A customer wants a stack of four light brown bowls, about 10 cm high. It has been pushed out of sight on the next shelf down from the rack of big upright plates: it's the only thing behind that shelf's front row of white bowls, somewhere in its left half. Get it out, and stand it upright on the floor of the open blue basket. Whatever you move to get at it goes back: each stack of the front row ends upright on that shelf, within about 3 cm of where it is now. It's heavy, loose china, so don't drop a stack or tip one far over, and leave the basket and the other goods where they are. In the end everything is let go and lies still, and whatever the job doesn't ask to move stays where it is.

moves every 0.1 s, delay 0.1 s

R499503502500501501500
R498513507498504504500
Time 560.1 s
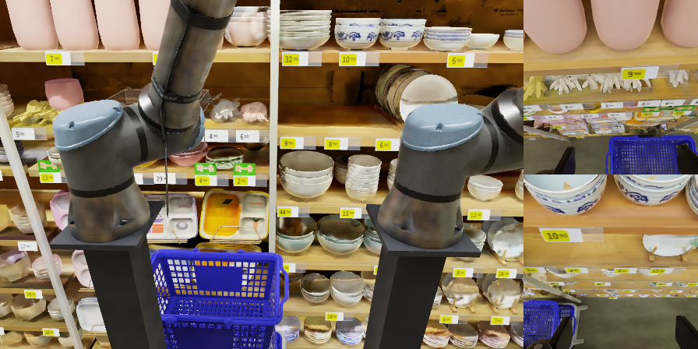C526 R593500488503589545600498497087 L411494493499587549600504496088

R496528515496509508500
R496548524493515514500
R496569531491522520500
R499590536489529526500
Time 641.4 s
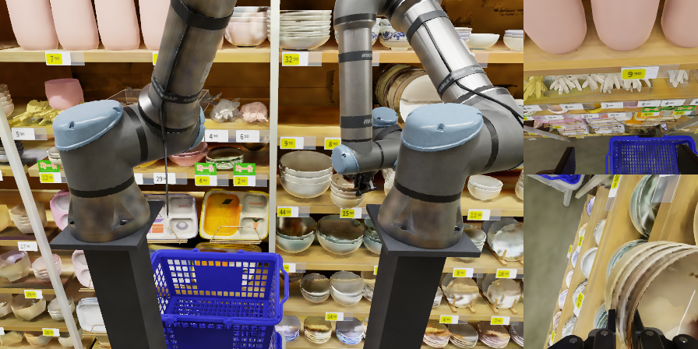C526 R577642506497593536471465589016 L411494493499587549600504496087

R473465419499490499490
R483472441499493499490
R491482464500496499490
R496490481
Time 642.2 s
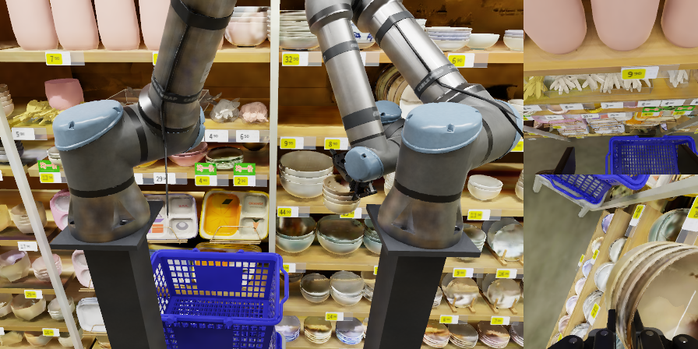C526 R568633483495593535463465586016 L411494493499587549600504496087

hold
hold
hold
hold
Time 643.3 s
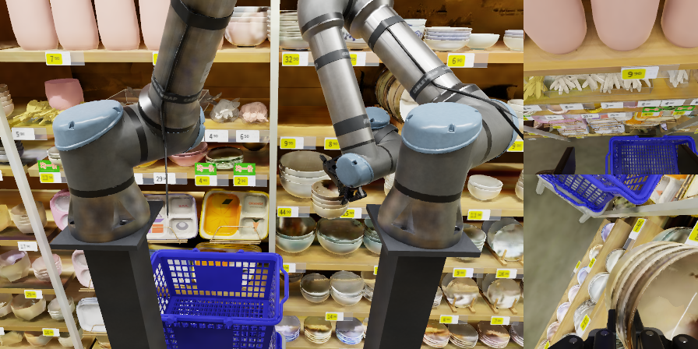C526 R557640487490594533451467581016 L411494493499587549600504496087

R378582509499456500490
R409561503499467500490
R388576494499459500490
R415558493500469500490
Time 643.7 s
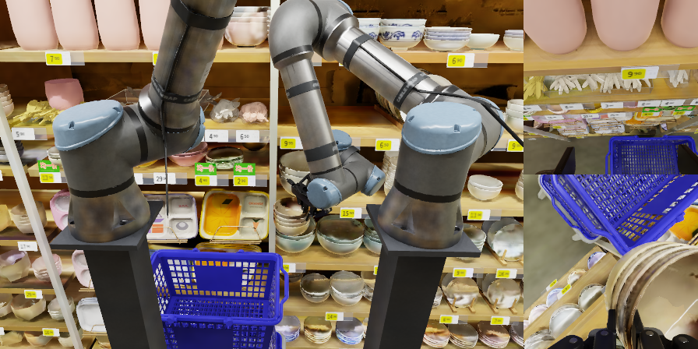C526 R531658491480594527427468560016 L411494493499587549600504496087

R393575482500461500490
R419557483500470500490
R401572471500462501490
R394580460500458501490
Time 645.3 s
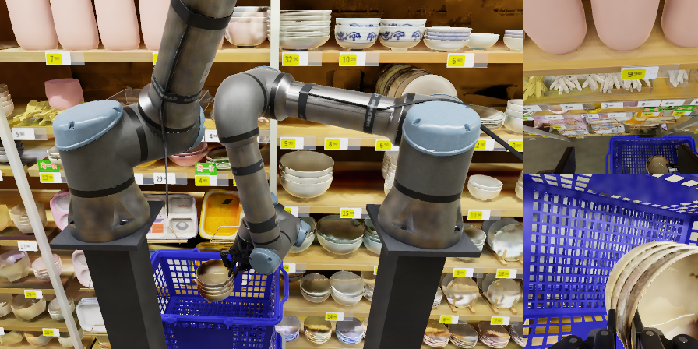C526 R472701473466594505406466490016 L411494493499587549600504496087

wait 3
R500504500
R500508500
R500514500
R501520500
R501523500
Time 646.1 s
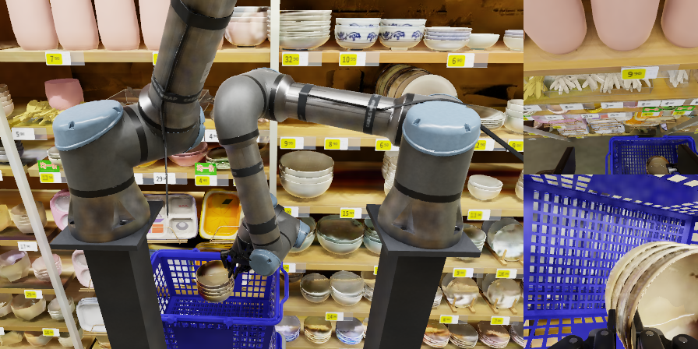C526 R472703473466594505406466490016 L411494493499587549600504496087

R501524500
R501522500
R501523500
R501523500
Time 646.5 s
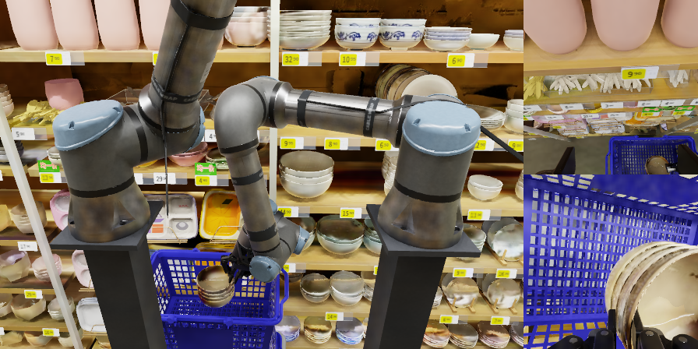C526 R472708473466594505406466490016 L411494493499587549600504496087

R500524500
R500525500
R500525500
R501526500
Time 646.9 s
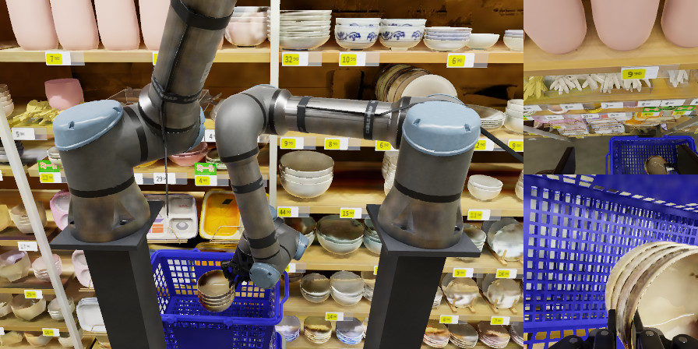C526 R472714473466594505406466490016 L411494493499587549600504496087

R501522500
R501522500
R501522500
R501524500
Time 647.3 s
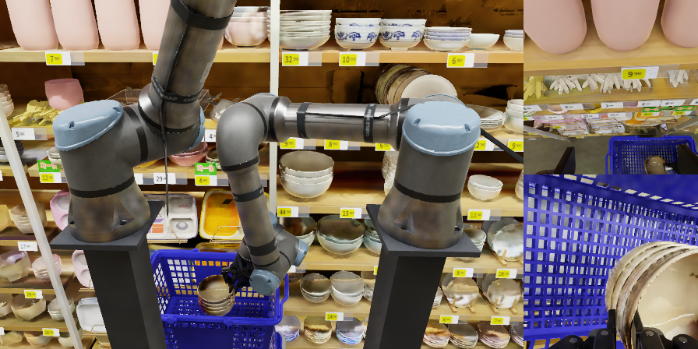C526 R472719473466594505406466490016 L411494493499587549600504496087

R502525499
R502524499
R502523499
R501522500
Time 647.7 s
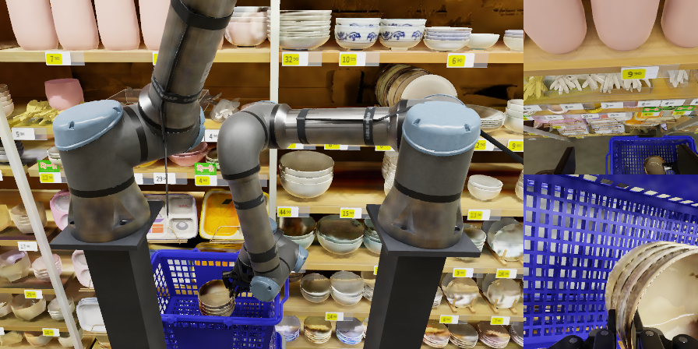C526 R472725473466594505406466490016 L411494493499587549600504496087

R501517500
R501516500
R501514500
R501514500
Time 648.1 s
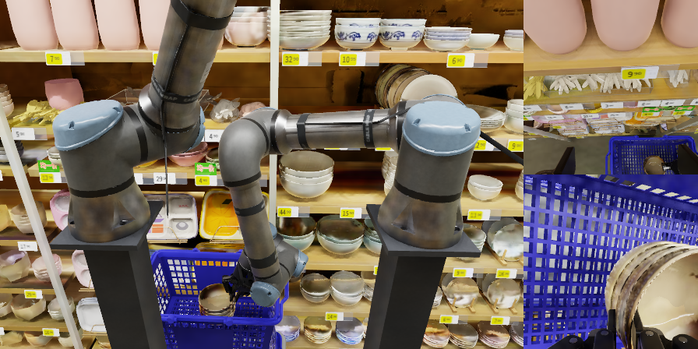C526 R472729473466594505406466490016 L411494493499587549600504496087

R501513500
R501513500
R501512500
R501511499
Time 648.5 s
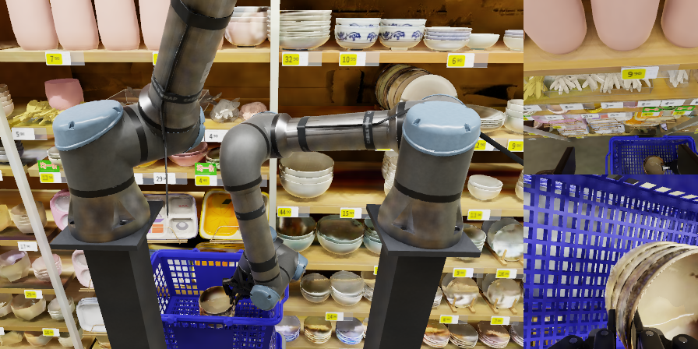C526 R472732473466594505406466490016 L411494493499587549600504496087

R502510499
R502509499
R502508500
R501508500
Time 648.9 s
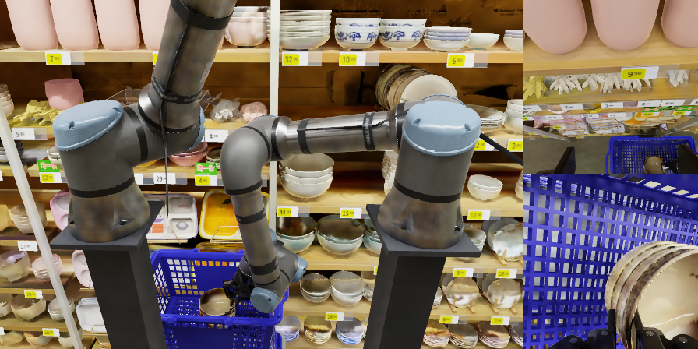C526 R472734473466594505406466490016 L411494493499587549600504496087

R501507500
R501506500
R501505500
R501505500
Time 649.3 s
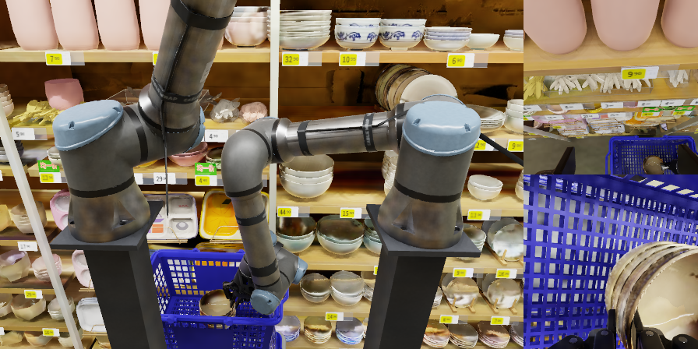C526 R472736473466594505406466490016 L411494493499587549600504496087

R501505500
R501505500
R501505500
R501505500
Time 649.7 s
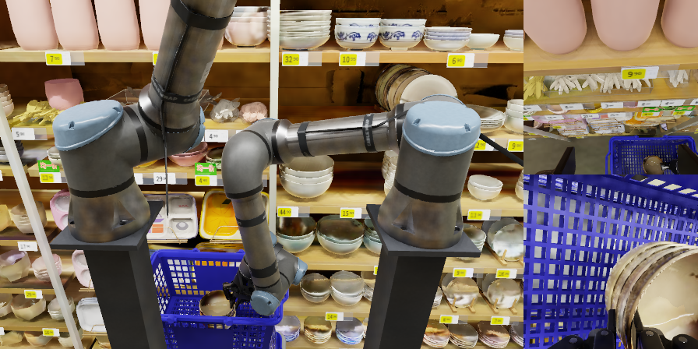C526 R472736473466594505406466490016 L411494493499587549600504496087

R502505499
R502505499
R502505499
R501505500
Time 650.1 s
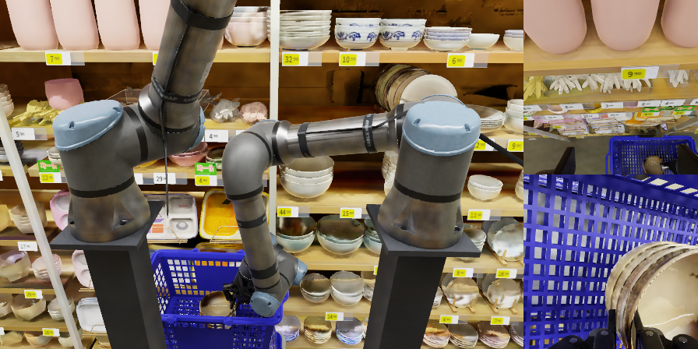C526 R472737473466594505406466490016 L411494493499587549600504496087

R501504500
R501503500
R501502500
R501502500
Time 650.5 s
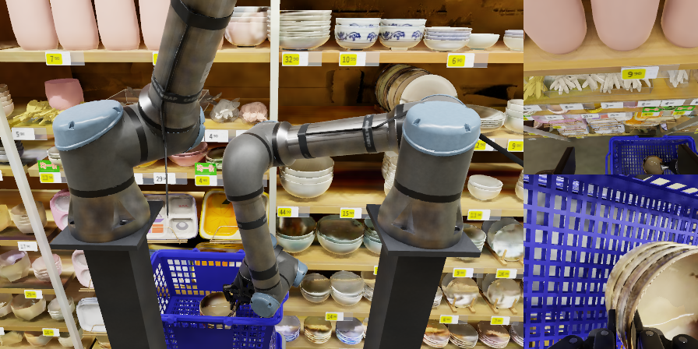C526 R472738473466594505406466490016 L411494493499587549600504496087

hold
hold
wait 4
R500499500500500501534
R500499500500500501534
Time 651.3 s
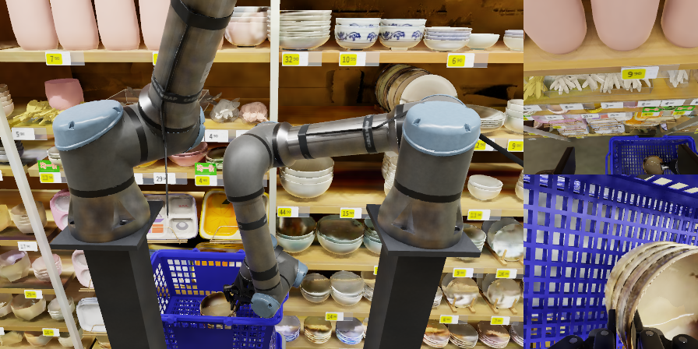C526 R473739473466594505406466490016 L411494493499587549600504496087

R500499500500500501534
R500499500500500501534
R501501499500500500525
R501501499500500500509
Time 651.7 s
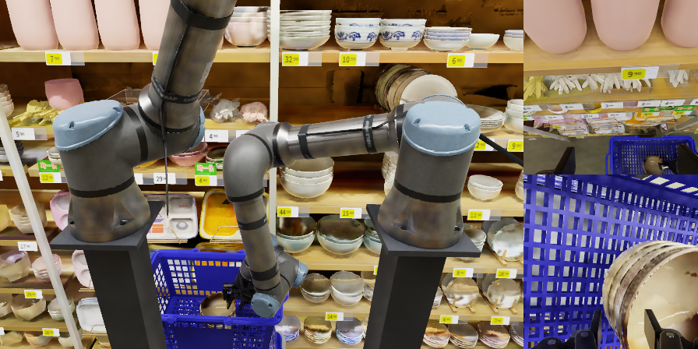C526 R472738474465593505407465490045 L411494493499587549600504496087

R501501499
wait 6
R501495501
R501489503501499499500
R503472507502498499500
R503455512504497498500
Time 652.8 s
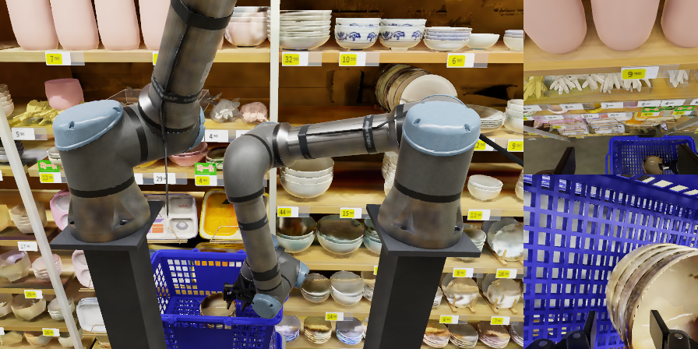C526 R473738473465594505407466490049 L411494493499587549600504496087

R507437517507497499500
R512423520509496499500
R520416521512495500500
R518433517510496500500
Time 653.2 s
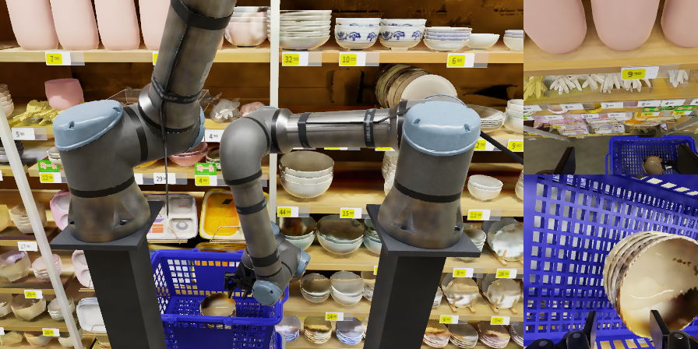C526 R475725476467594508406468486049 L411494493499587549600504496087

R523431517511496501500
R531431517512496502500
R539426518514496503500
R548424518516495504500
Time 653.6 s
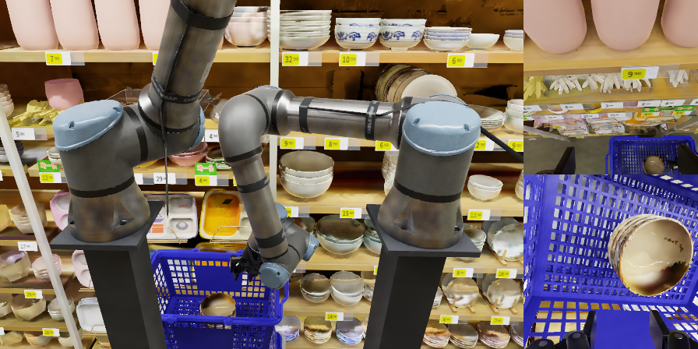C526 R482709480466593516407470479049 L411494493499587549600504496087

R539440514513496503500
R543440514514496503500
R547440514515495504500
R554436516516495505500
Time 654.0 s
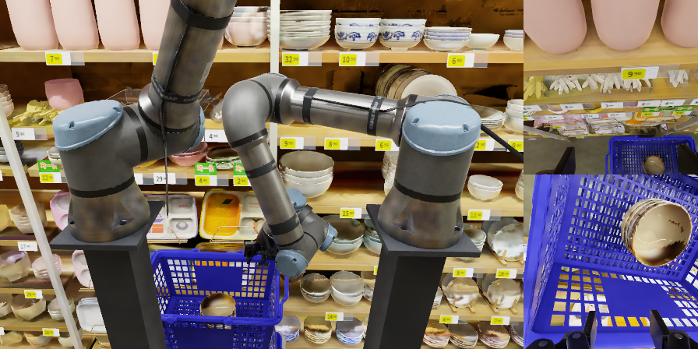C526 R492693483463590525409470472049 L411494493499587549600504496087

R560433517518494505500
R548447514514495504500
R550447514515495504500
R553446515515494504500
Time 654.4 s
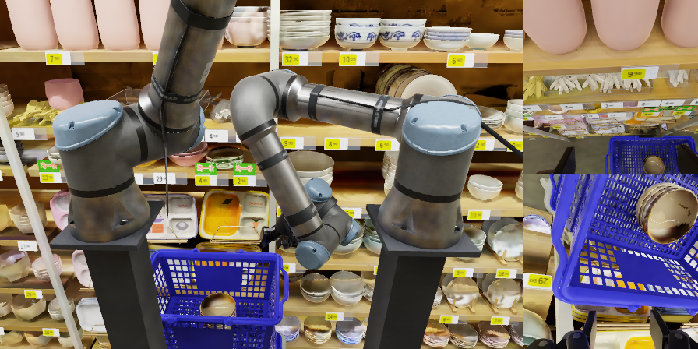C526 R505679486459585535411472464049 L411494493499587549600504496087

R559442516517493504500
R566439517517492504500
R553453513514494503500
R555452513514494503500
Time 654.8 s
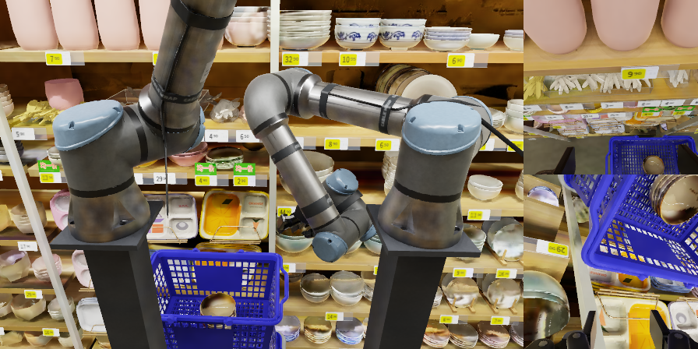C526 R519666489455578543414474456049 L411494493499587549600504496087

R557450514514493503500
R563446515514492503500
R568441517515491502500
R553452514512493502500
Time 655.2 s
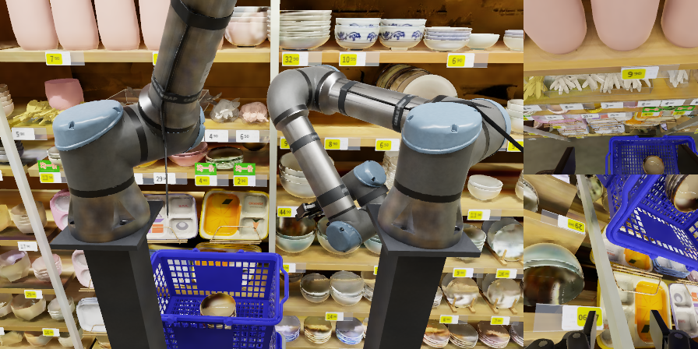C526 R533655492451572548417478449049 L411494493499587549600504496087

R555451514512492502500
R558451513512492502500
R565447513514491502500
R567447511515492501500
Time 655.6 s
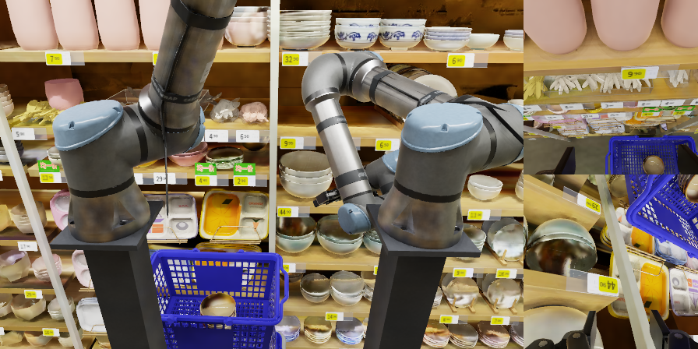C526 R547643495446567552421482441049 L411494493499587549600504496087

R567448509516493501500
R555458507514495501500
R544466505512497501500
R529477503508498501500
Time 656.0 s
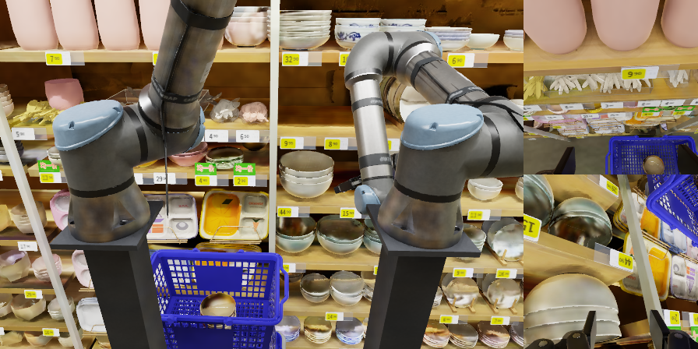C526 R562632497442560556425489435049 L411494493499587549600504496087

R517486502506499501500
R509492501503500500500
R504495501
R502497502
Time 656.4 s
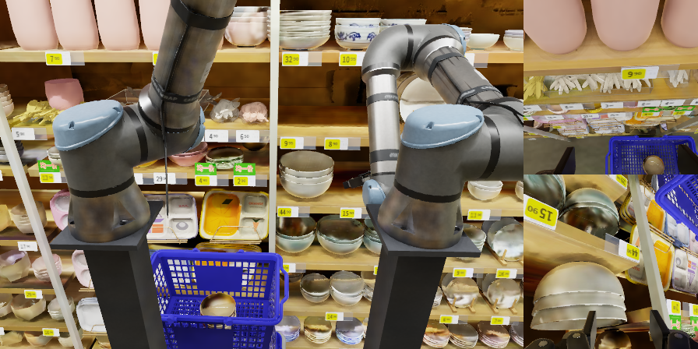C526 R567628497441557558426492433049 L411494493499587549600504496087

R501497502
R501498502
R501498501
hold
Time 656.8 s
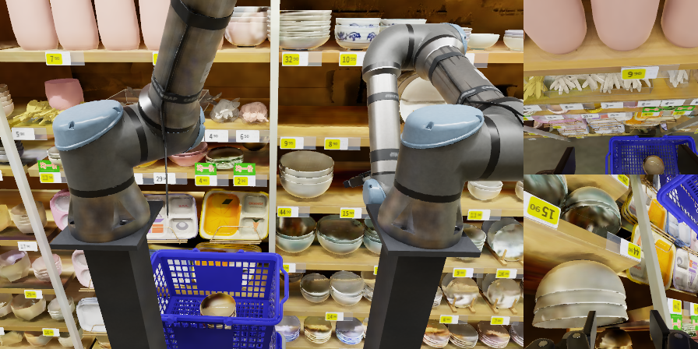C526 R567627498442556559426492434049 L411494493499587549600504496087

hold
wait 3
R503502503501501499500
R511505511502505497500
R525507524505511494500
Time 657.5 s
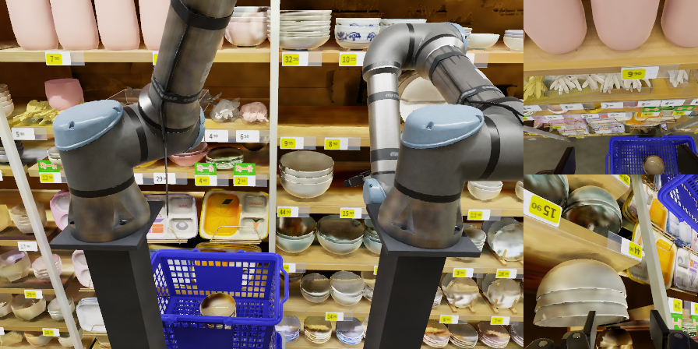C526 R568627498442556559425493434049 L411494493499587549600504496087

R540510537507519490500
R557509548510527488500
R571505555513533486500
R581498556515538487500
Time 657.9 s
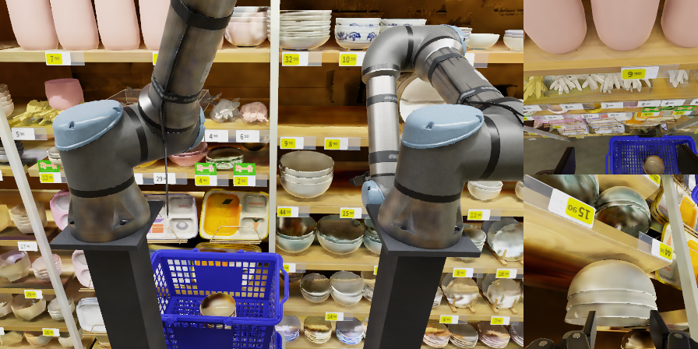C526 R577629506455557569417502444049 L411494493499587549600504496087

R587491552517541488500
R587485544518541490500
R582482534518538493500
R571481524516533495500
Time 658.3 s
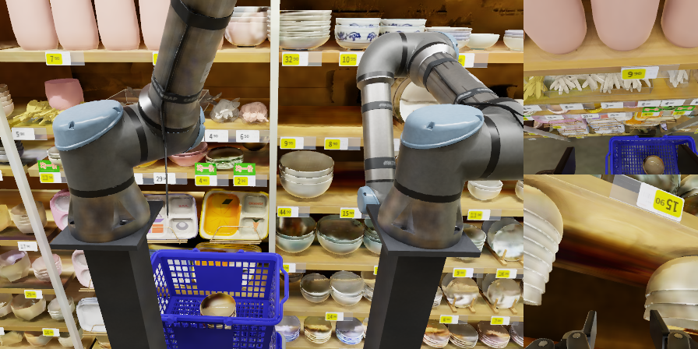C526 R597627518487550586405517475049 L411494493499587549600504496087

R554485515513525497500
R535490508508516498500
R520495504505509499500
R510498501502505500500
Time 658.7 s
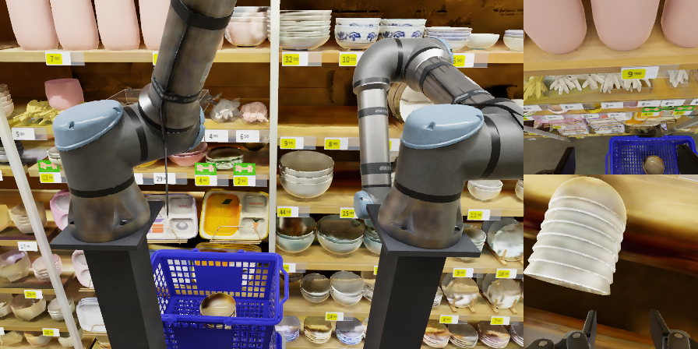C526 R611623523509540591403522500049 L411494493499587549600504496087

R504500500
hold
hold
hold
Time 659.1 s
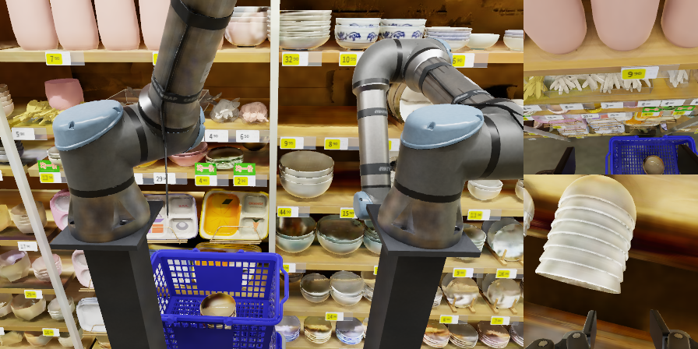C526 R613622523512538592403522503049 L411494493499587549600504496087

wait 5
R502500506502499500500
R504501510503499500500
R506502516504499500500
R507504519504499500500
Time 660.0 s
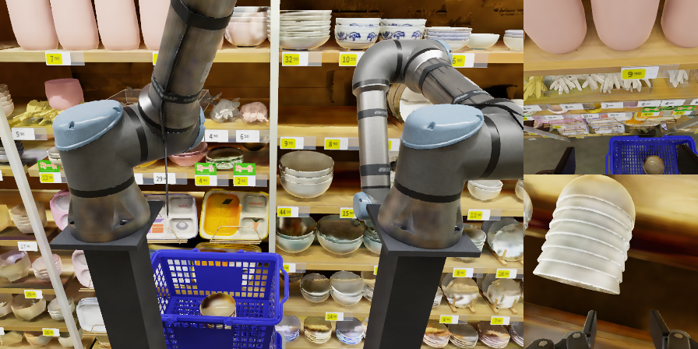C526 R613623524511537592403522503049 L411494493499587549600504496087

R507505522504499500500
R507505523504499500500
R506504519503499500500
R505505519
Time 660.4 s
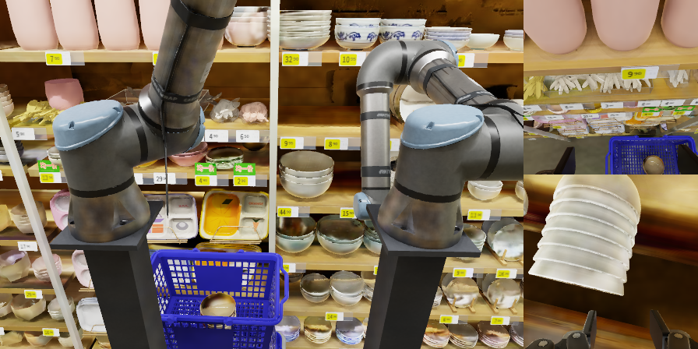C526 R615624529510534593402522503049 L411494493499587549600504496087

R504506519
R503507520500499500500
R503507520
R502506519499498500500
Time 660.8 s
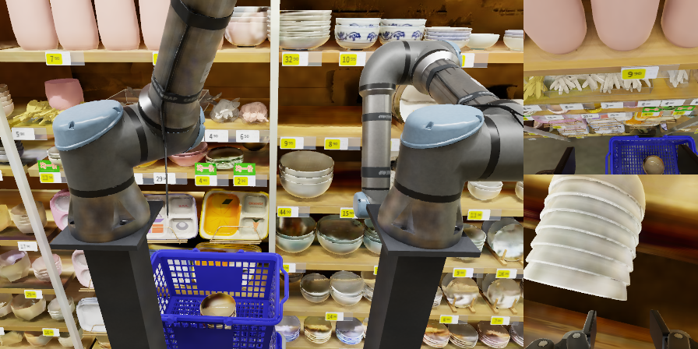C526 R616625533509533594402522502049 L411494493499587549600504496087

R502504515
R502503514
R501502513
R501502513499499499500
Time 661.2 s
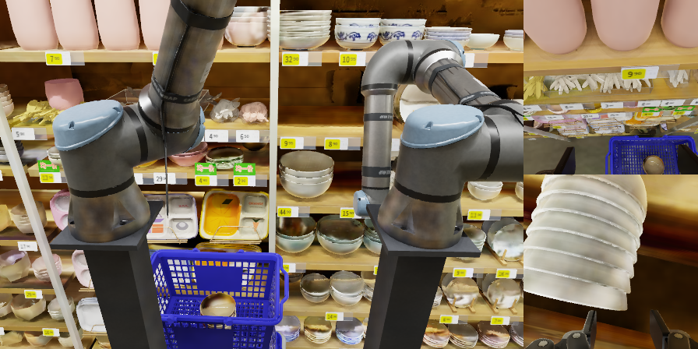C526 R616627537508534594402522501049 L411494493499587549600504496087

R501502513
R500502512
R500502512
R500501511499499500500
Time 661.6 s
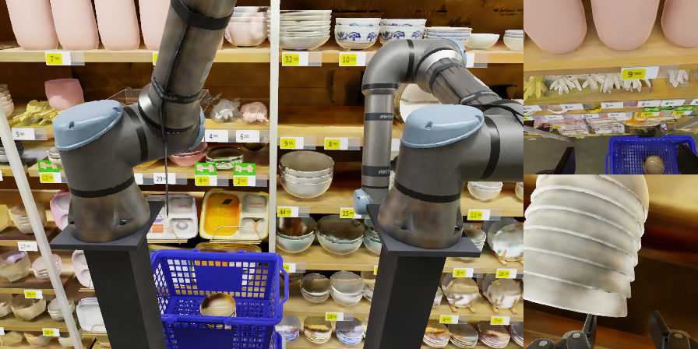C526 R616628539508535593403522500049 L411494493499587549600504496087

R500501510
R500501509
R501500508
R501500507499500499500
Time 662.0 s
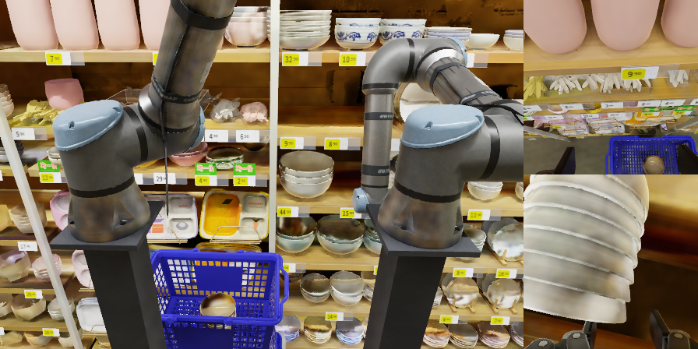C526 R616629542507536593402522499049 L411494493499587549600504496087

R501499506
R501499506
R501499506
R500499506
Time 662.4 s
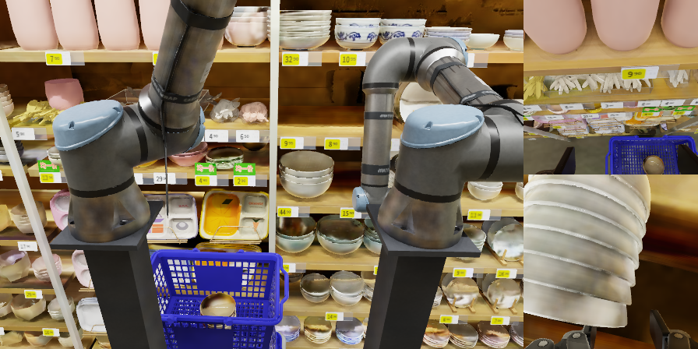C526 R616630543507537593403523498049 L411494493499587549600504496087

R500499506
R500499505500499500500
R500499505
R500499505
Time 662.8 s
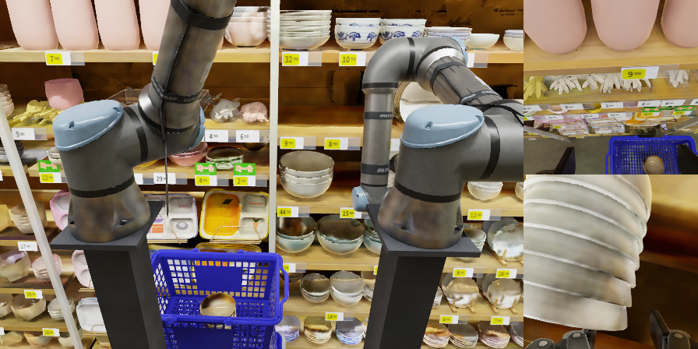C526 R616630544507537593403523498049 L411494493499587549600504496087

R501499505
R501499505499500500500
R501499505
R501499505
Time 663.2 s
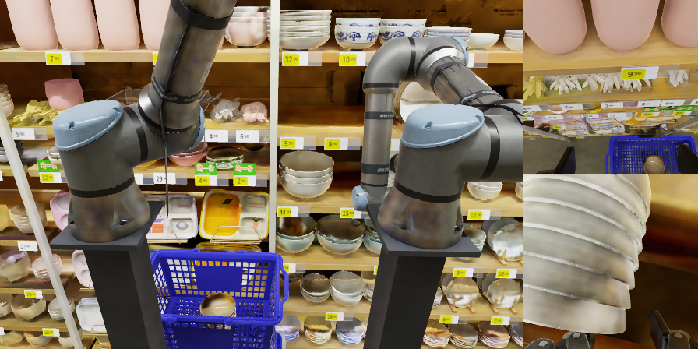C526 R616631545506537593403523497049 L411494493499587549600504496087

R501499504
R501498503
R501498502
R501498502
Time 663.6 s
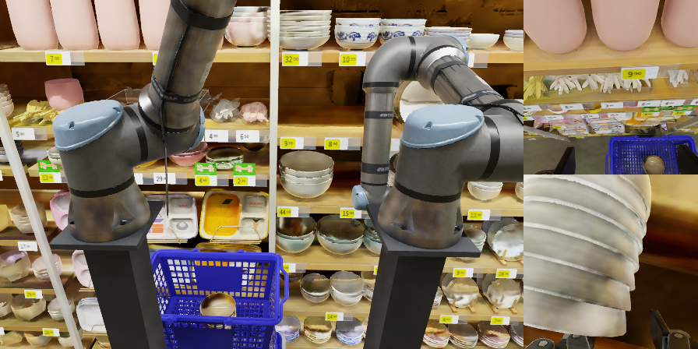C526 R616631545506538592403523497049 L411494493499587549600504496087

R500498502
R500498501
hold
hold
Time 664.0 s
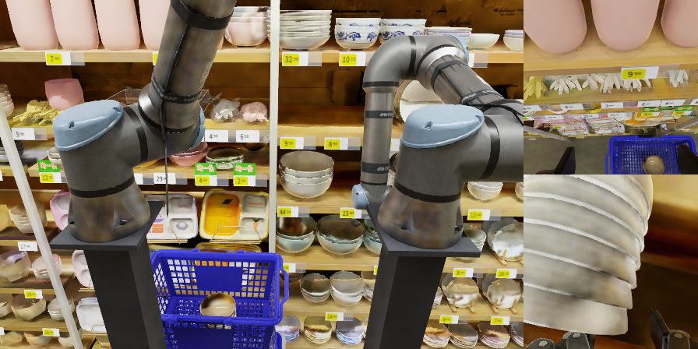C526 R616630546506538592403523498049 L411494493499587549600504496087

hold
hold
hold
R500501500500500500460
R500500500500500500460
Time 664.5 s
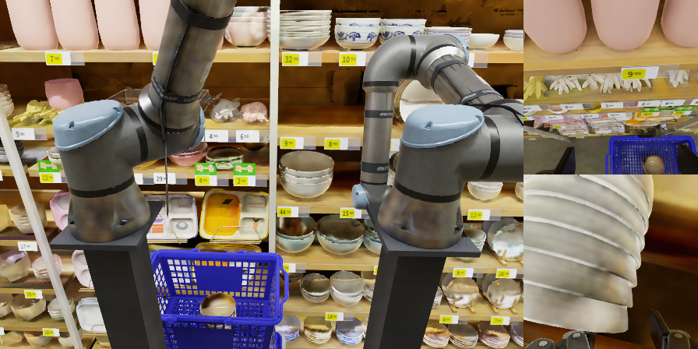C526 R616630546506538592403523498049 L411494493499587549600504496087

R500500500500500500460
hold
R500500500500500500464
R500500500500500500480
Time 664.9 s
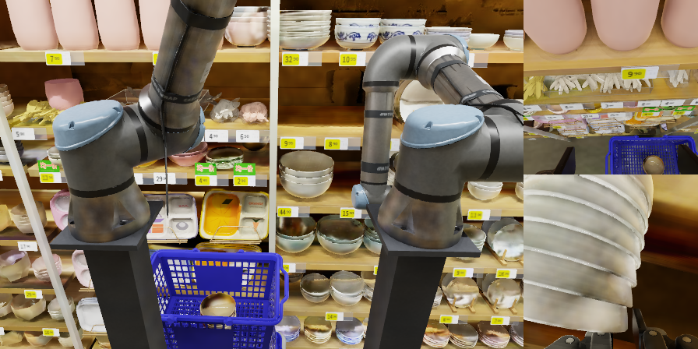C526 R616630546506538592403523498015 L411494493499587549600504496087

R500501500500500500489
R500501500500500500489
R500501500500500500489
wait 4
R497500500
R493500500
R487500500
R481500500
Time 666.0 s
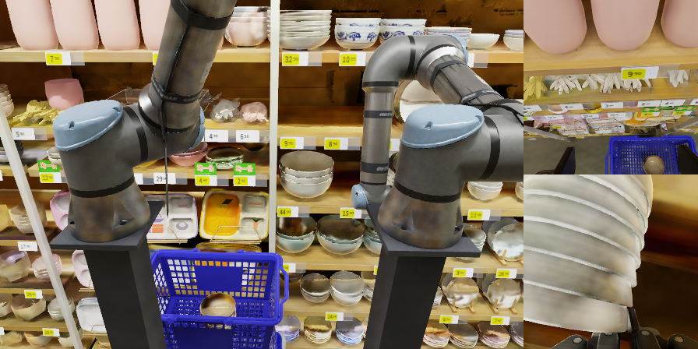C526 R615630546507538592403523498010 L411494493499587549600504496087

R478500500
R477500501
R476500501
R476500501
